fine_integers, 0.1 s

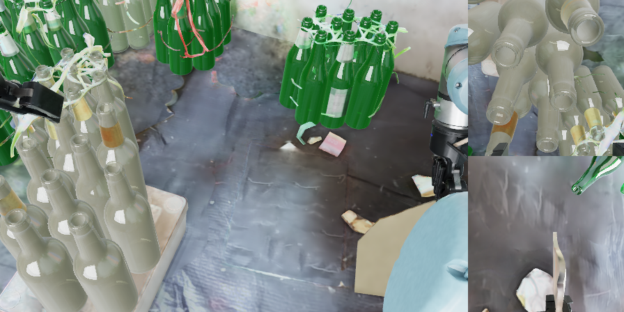R 484 -316 186, -41 -11 -91, -91 4 41, 7. L 374 341 426, 50 -1 -87, -1 100 -2, 87. Camera -4 1 850, 63 9 -77, 16 -99 2
48361,-31565,18615,19202,-19589,-2940,667,37431,34113,42566,-219,26172,-168,8700

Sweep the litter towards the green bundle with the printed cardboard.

50789,-30930,18768,19845,-19201,-2575,1,37433,34117,42569,-220,26172,-166,8708
